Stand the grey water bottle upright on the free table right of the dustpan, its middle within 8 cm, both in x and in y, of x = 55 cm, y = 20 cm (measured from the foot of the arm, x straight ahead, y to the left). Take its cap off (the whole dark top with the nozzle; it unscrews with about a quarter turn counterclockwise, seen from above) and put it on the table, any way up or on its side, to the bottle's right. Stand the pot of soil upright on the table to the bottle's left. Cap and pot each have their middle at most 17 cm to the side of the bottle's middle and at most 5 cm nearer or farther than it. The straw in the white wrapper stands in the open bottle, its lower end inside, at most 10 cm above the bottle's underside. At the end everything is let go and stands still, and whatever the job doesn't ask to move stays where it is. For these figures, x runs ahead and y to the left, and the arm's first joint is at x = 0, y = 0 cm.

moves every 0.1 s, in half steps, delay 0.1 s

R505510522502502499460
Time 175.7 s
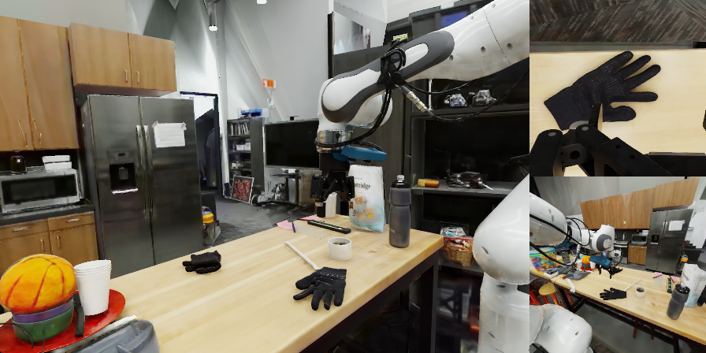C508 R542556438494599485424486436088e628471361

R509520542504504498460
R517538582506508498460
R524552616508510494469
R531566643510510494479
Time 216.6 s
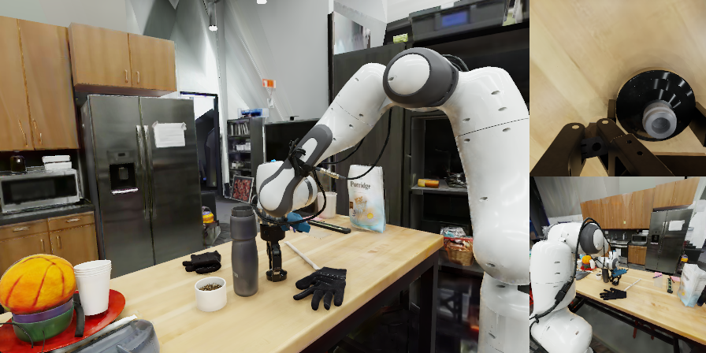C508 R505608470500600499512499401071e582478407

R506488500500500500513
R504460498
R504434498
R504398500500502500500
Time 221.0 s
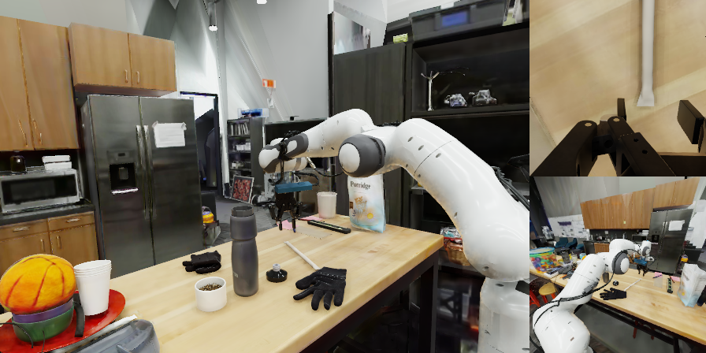C508 R520593538504599487404501472050e573514441

R500540485498494501500
R500560478500494500500
R498574475500494500500
R495570478
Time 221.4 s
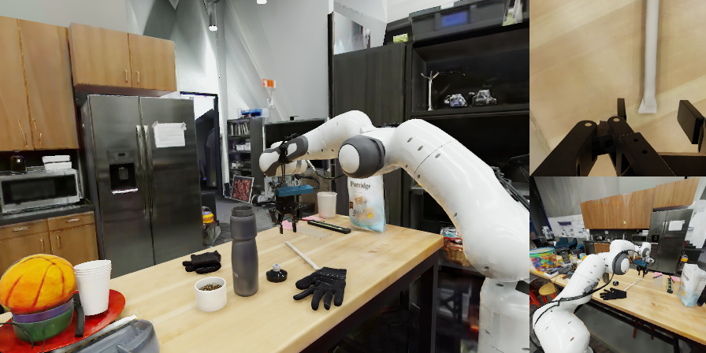C508 R521599537505599486405500470050e572514441

R495560483
R495548489
R496540491
R497526493503498503460
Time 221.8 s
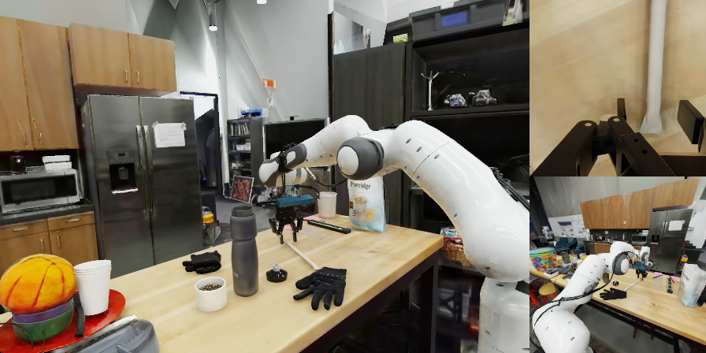C508 R521607535506599485405501469050e572515441

R495516493503498503460
R495510493503498503460
R499512492503498501463
R498514490503498501473
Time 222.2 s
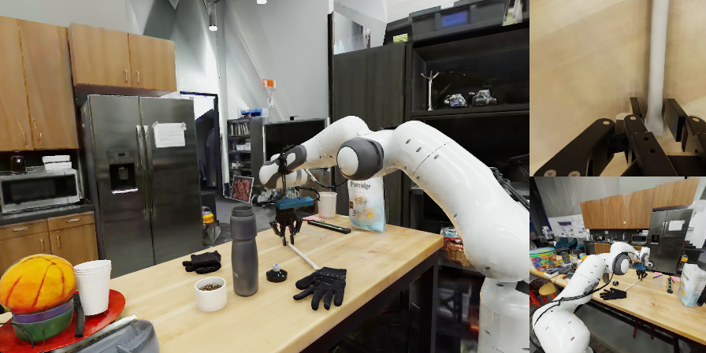C508 R520607536505599486405500469018e572515441

R498514490503498501483
R498514490503498501486
R498514490503498501486
R498514490503498501486
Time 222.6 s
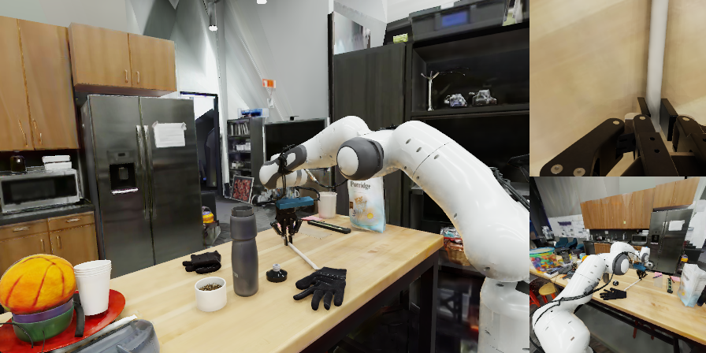C508 R520607536505599486405500468015e572515441

R498514490
R501514487
R503514486
R504514488
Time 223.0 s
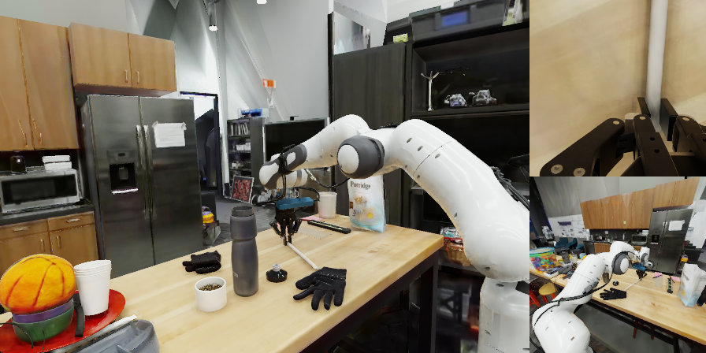C508 R520607536504599488405500468015e572514441

R505494487
R505476487
R505452487
R506428489
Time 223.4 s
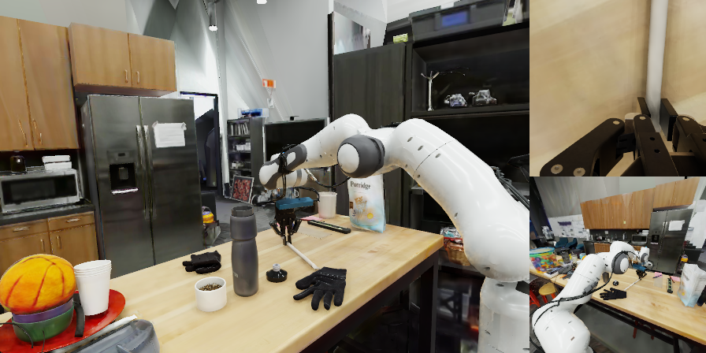C508 R519606536503599488405499468015e572513440

R510418487
R513418484494502496490
R514440486493502494490
R514464488495502493490
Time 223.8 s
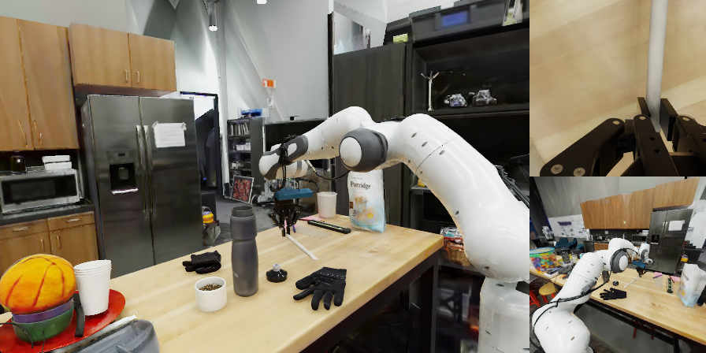C508 R518596536502599489405498467015e573510439

R513482490495502493490
R513492490495502493490
R515494489495502493490
R515494489495502493490
R515494489495502493490
R515494489495502493490
R515494489495502493490
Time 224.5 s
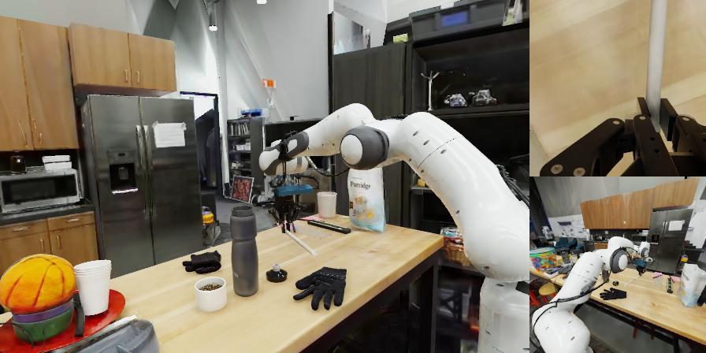C508 R518595536502599489405498467015e573509438

R512492493495502493490
R510492498498502494490
R508492503
R507494506
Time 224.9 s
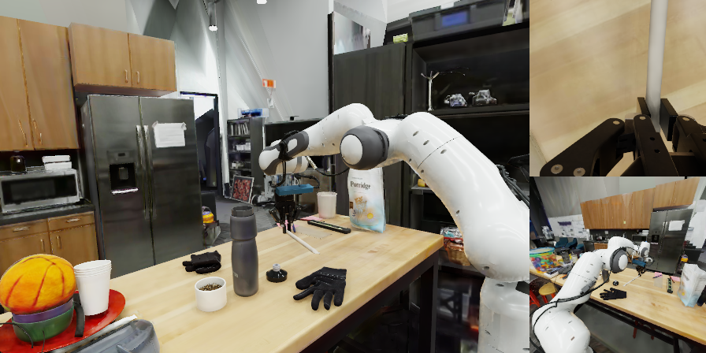C508 R519595534503599486406499467015e573509438

R507494506
R507494506
R507494506
R504496505
R502498504
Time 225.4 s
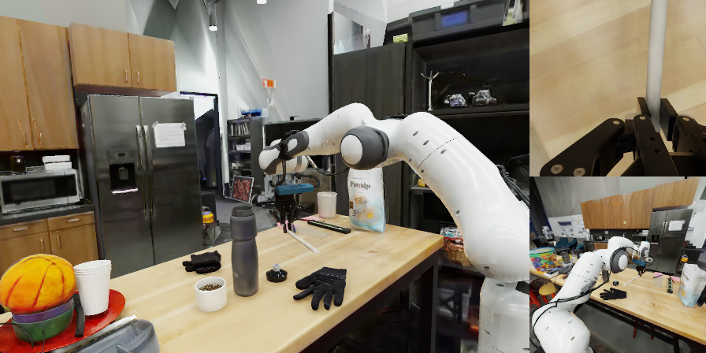C508 R520594534504599486405500468015e573509438

hold
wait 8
R495482493507500501490
R490460482513500505490
R483420464525500509490
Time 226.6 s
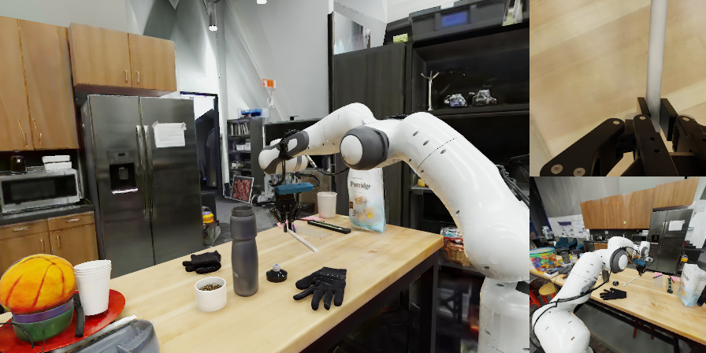C508 R520593535505599488405501468015e573506436

R478388442535500511490
R480356415543500515490
R484338394548500517490
R491332380551500518490
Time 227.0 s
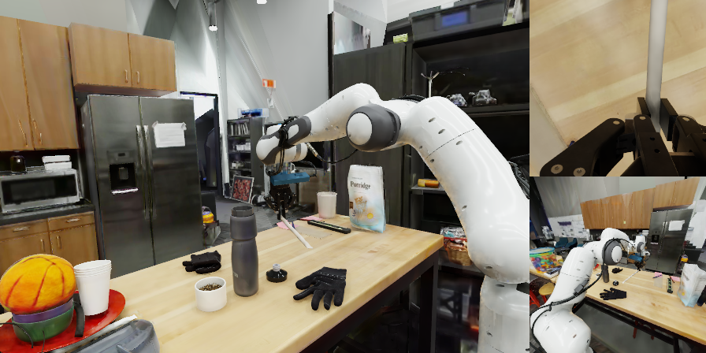C508 R512574532499600508405502469015e577493425

R497336372552500520490
R498342371550500521490
R499348373550498522490
R497352378550498522490
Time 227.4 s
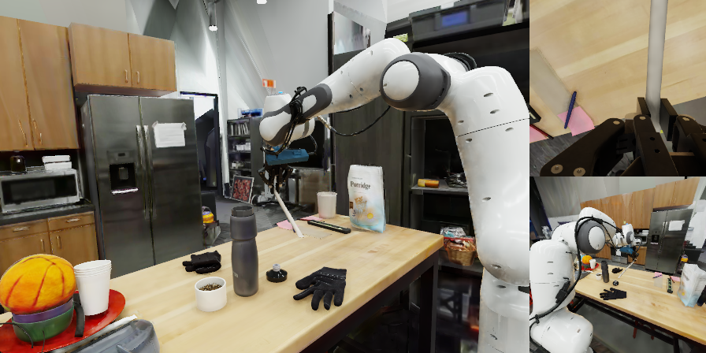C508 R508546520493593535405504470015e588476405

R492352382550496522490
R488354382550496522490
R484354383551496524490
R480356383550494522490
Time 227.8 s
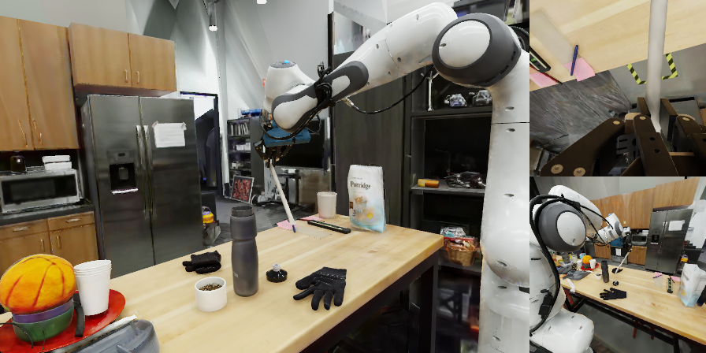C508 R504521507486579560404504472015e602469390

R478358384550494522490
R473368377550494522490
R471378371552494522490
R464402361552492520490
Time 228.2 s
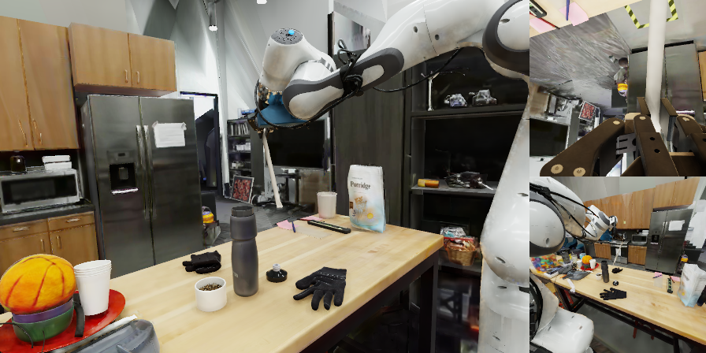C508 R499496492479558579404502473015e611467378

R460420352551492518490
R459448344548494517490
R459468339547496515490
R467492353541498511490
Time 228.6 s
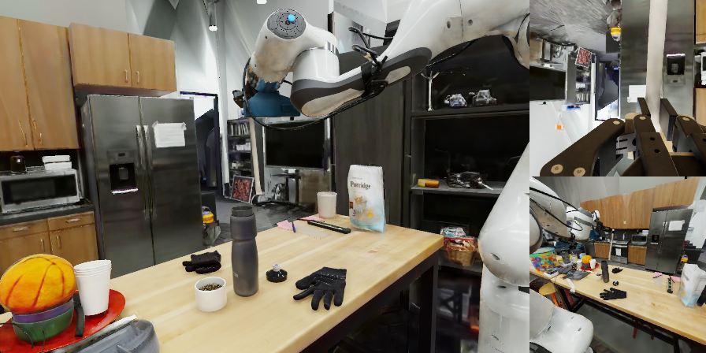C508 R489481471473532591404499471015e615468369

R473508368535498507490
R487518401525500503490
R496524428518500501490
R505526459510500498490
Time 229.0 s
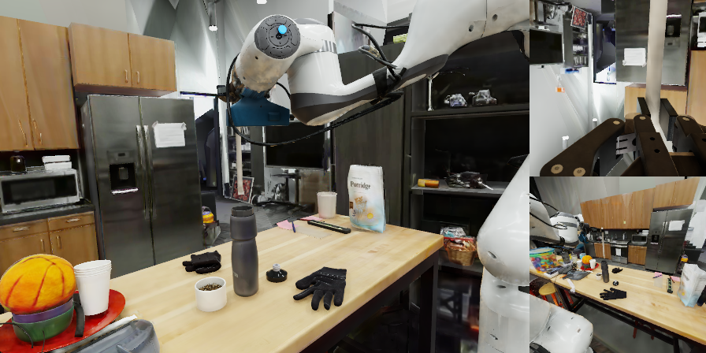C508 R483479454471516594404498471015e616469363

R511526478506498498490
R515526489
R517524493502498495490
R516526491501498493490
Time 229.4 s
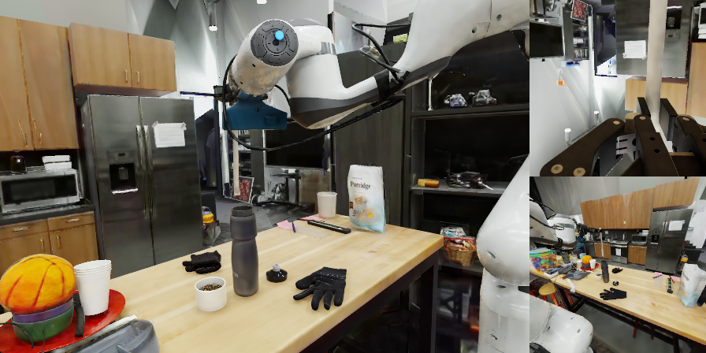C508 R483479453472514595404497472015e616469362

R512526488501498493490
R512526488501498493490
R512526488501498493490
R512526488501498493490
R512526488501498493490
R512524488502498495490
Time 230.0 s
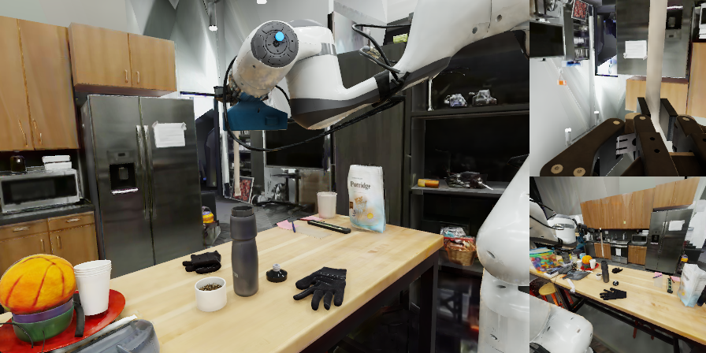C508 R483480453472514595404498472015e616469362

R510516492
R507506495
hold
hold
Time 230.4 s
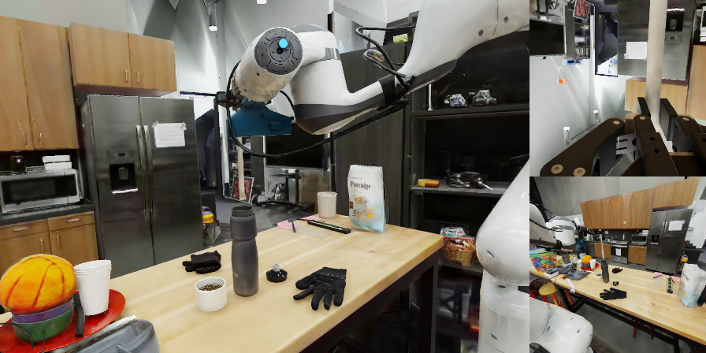C508 R485482452472514595404500472015e617469360

hold
R496502500
R495502498
R495502498
R496502500
hold
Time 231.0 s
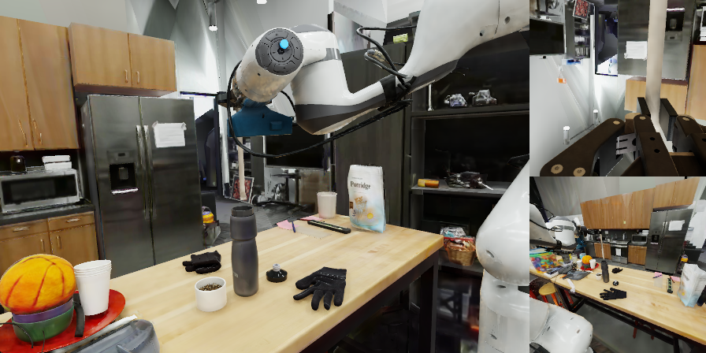C508 R485482452472514595404500472015e617469360

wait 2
R495522498
R496544500
R496578500
R496604502
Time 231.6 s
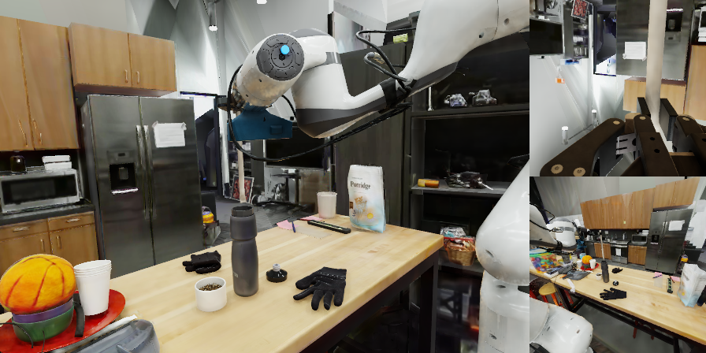C508 R485487452471513595404500471015e617469360

R496630500
R494646500
R494656500
R494658502
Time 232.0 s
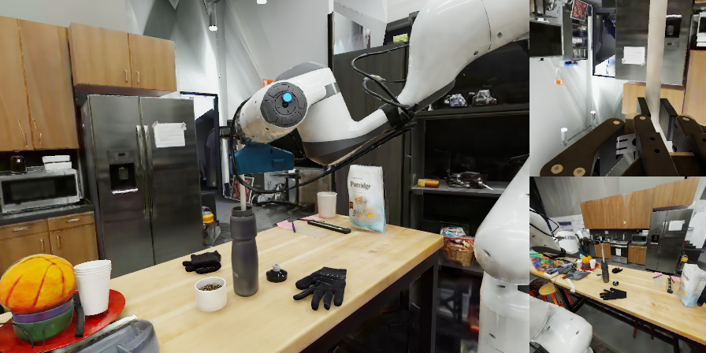C508 R485507451471514595405501470015e614469361

R494652502
R497646503
R494622502
R492604501
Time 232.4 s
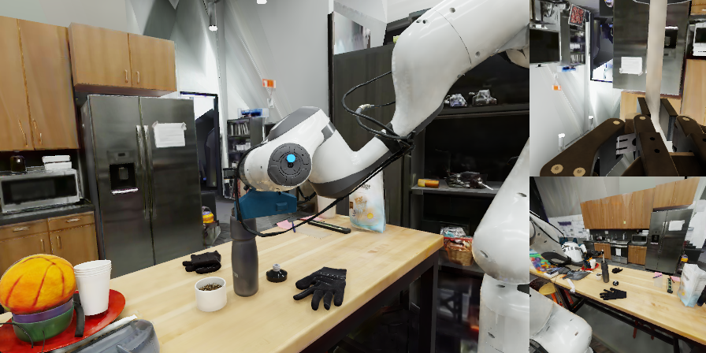C508 R486530451470515594405501470015e608468365

R490574502
R490554502
R490538502
R492532501
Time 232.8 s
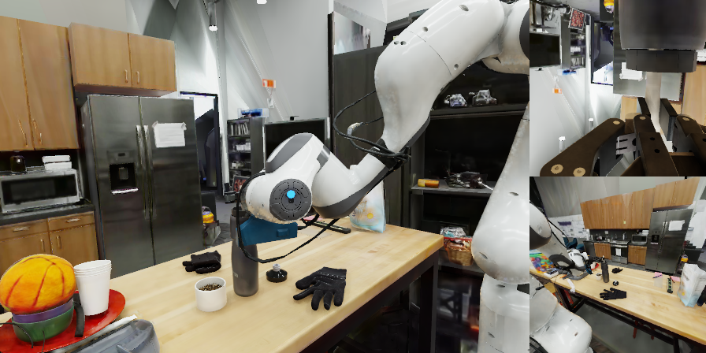C508 R485541452470515594405500470015e603468370

R494520500
R494510500
R494502500
R494496500
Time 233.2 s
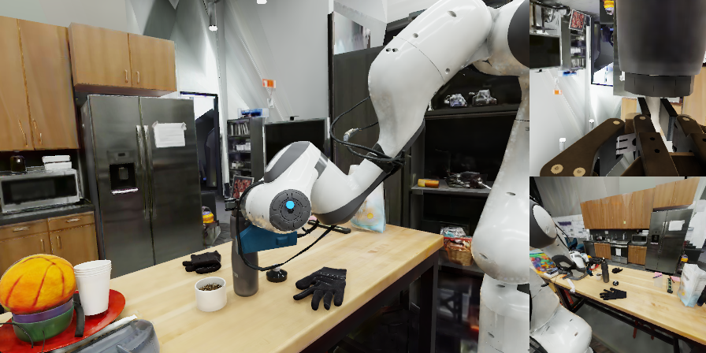C508 R485544452470516594405500470015e601468372

R494494500
R494494500
R494494500
R493496499
R493498499
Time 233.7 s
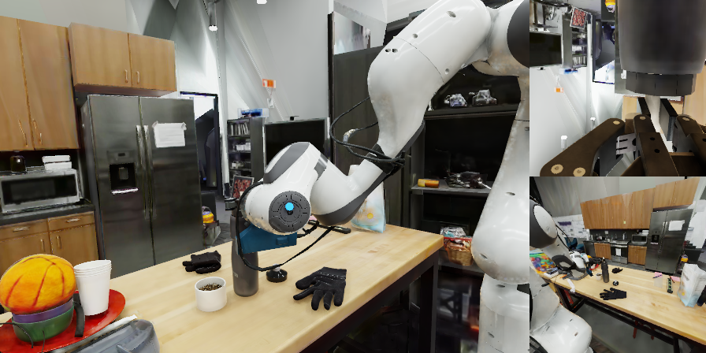C508 R485544452471514595404500471015e601468372

R491500499
R491498499
R491498499
R491498499
R491498499
R491498499498500501522
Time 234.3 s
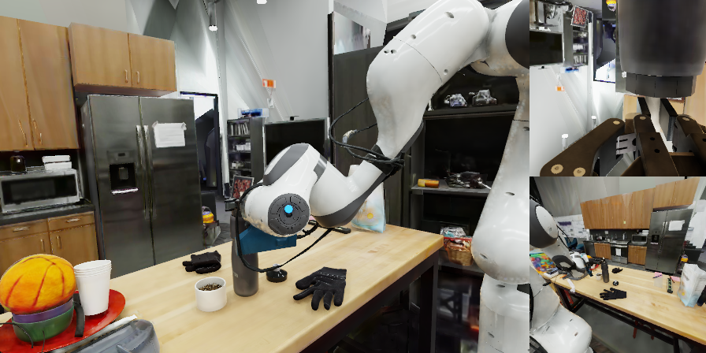C508 R485544452471514595404500471015e600468372

R493498499498500501522
R495498498500500500522
R497500497499500498513
hold
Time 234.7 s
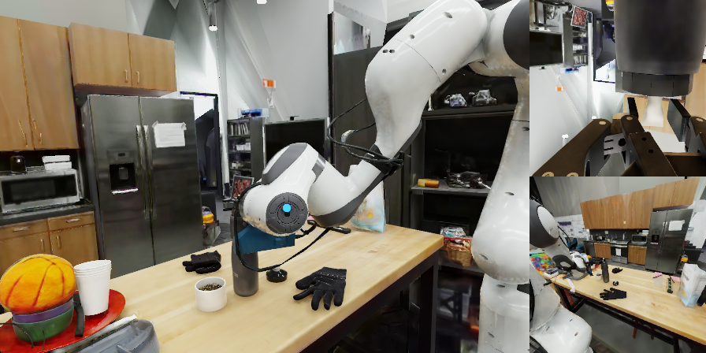C508 R485544452471514595404500471037e600468373

hold
hold
hold
hold
hold
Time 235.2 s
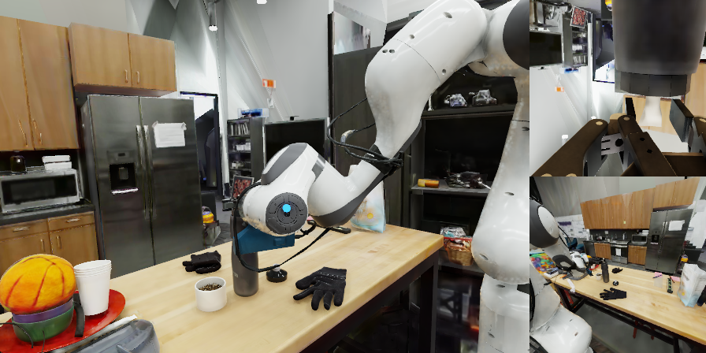C508 R484544451471514595404500471037e600468373

hold
hold
R508490484
R515482463
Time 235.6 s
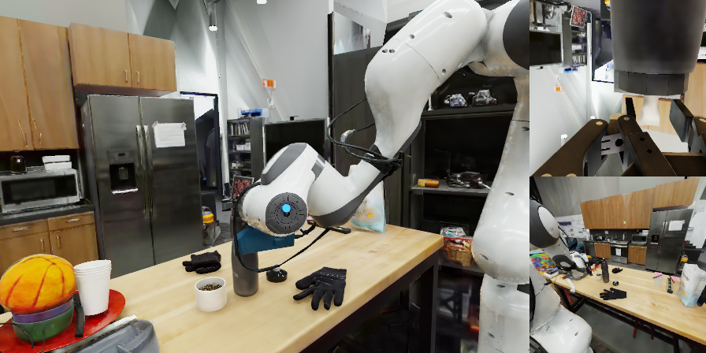C508 R484544451471514595405500470037e600468372

R523470441498502501540
R532458426501502502540
R542448413501502502540
R552446405503502501540
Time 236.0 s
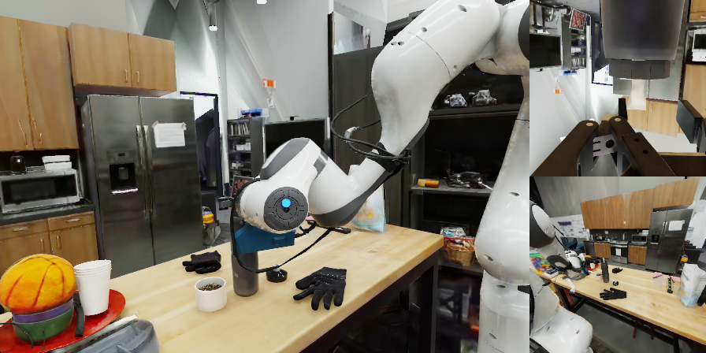C508 R484540442470515594405500470058e604468369

R554454415503502501531
R553460430504502500521
R546476459504502500512
R538488482
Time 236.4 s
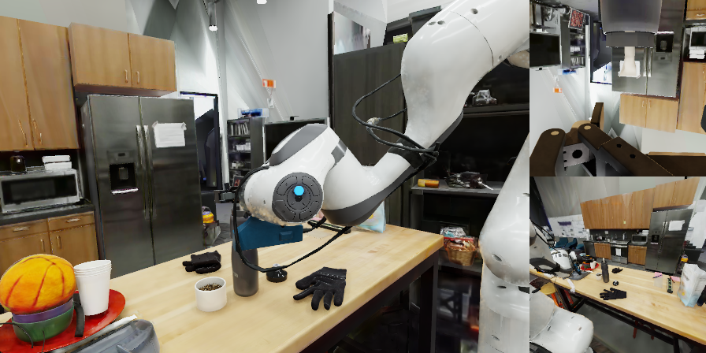C508 R487534430470515594405500469088e611469362

R533498495
R526502500
R524502501
R523502499
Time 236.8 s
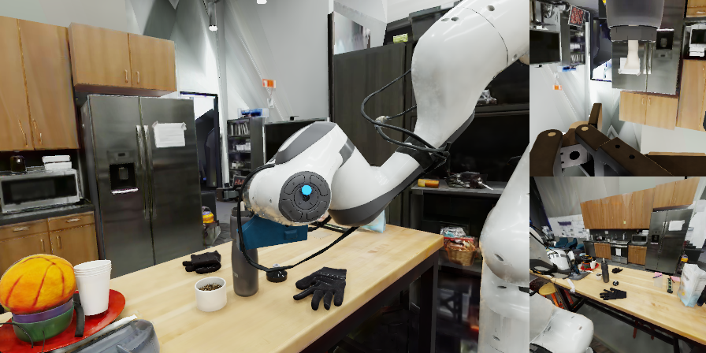C508 R488533430470514594405500469088e614469360

R523500499
R523500499
R522500500
R522500500
R522500500
R522500500
R522500500
R522500500
R514498498
R508498499
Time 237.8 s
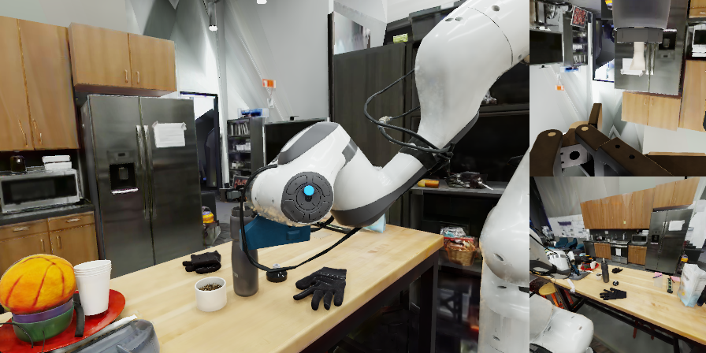C508 R491533430471514595404500471088e615469360

hold
hold
hold
hold
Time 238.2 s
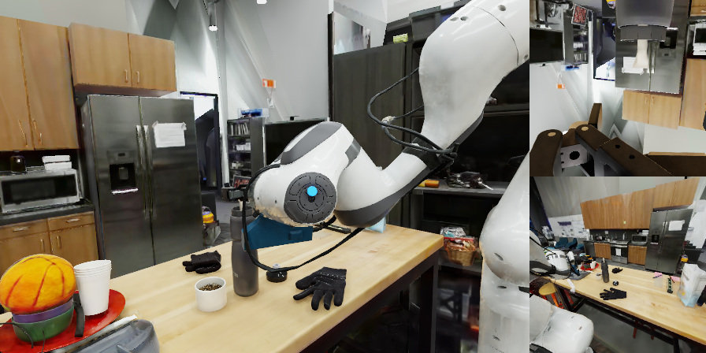C508 R491533430471513595404500471088e615470359

hold
hold
hold
hold
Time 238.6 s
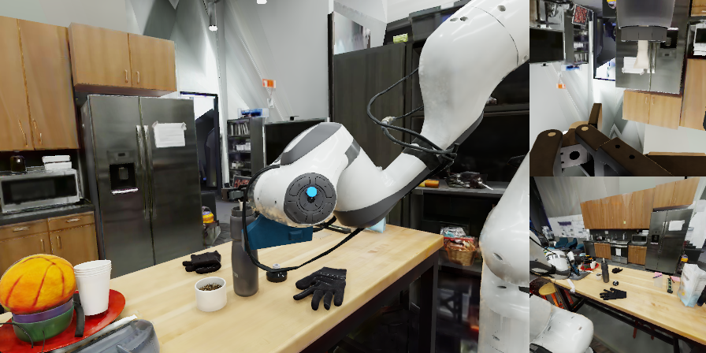C508 R491533430471513595404500471088e615470359

hold
hold
hold
hold
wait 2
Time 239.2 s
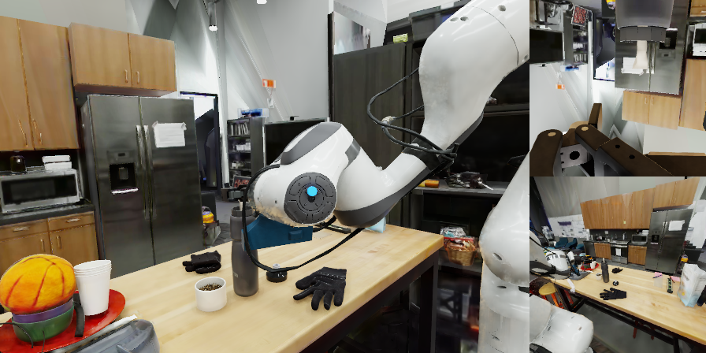C508 R491533430471514595404500471088e615470358

done
